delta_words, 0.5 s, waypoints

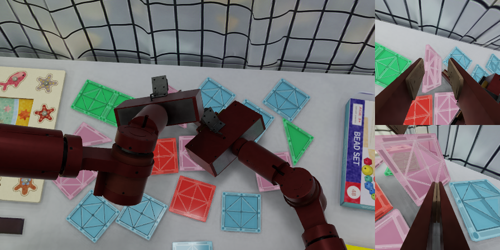R 8 900 428, -63 41 66, 72 -1 70, 0. L -33 834 432, 14 77 62, 98 -21 5, 31. Camera 917, 0 91 41, 100 0 0

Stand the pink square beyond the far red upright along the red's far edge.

R right 7 up 2 near 1 ccw 1 L right 30 up 11 near 1 tipnear 1 tipright 1 close 2
